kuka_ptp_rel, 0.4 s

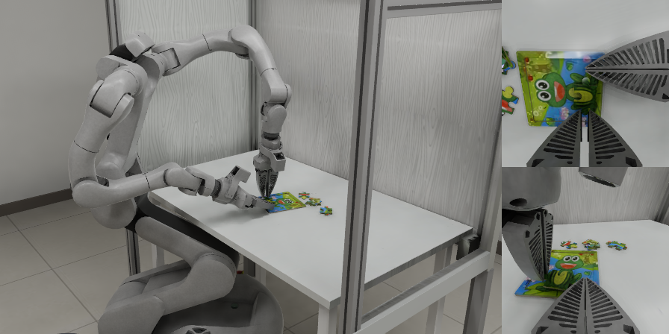R joints -100 -9 -28 -131 -10 -37 8, 430 72 17, 74 49 -46, 56 -83 0, 0. L joints -40 19 133 -96 -117 65 7, 402 153 29, -9 16 -98, -86 -50 0, 11. Camera 548 -1704 814, -10 93 -34, 99 11 0

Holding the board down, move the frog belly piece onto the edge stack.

R: PTP_REL {A1 0.00, A2 0.00, A3 0.02, A4 0.16, A5 0.03, A6 0.16, A7 -0.02}
L: PTP_REL {A1 -0.19, A2 -0.78, A3 0.30, A4 1.02, A5 0.31, A6 0.44, A7 -1.50}
L: GRIP(5.5)
